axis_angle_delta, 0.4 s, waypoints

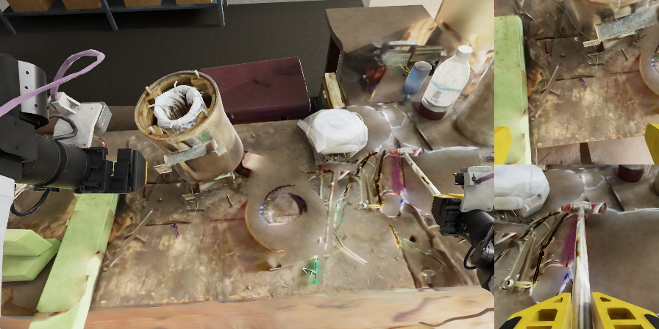R 337 -353 134, 86 3 -51, 4 -100 2, 13. L 273 267 317, 48 -3 -87, -1 -100 3, 94. Camera -3 4 706, 60 8 -80, 4 -100 -6

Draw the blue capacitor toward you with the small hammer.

right position: 6.6 -1.0 -1.5; rotation: 0.28 -0.30 -0.91 4.8; gripper: 0.0
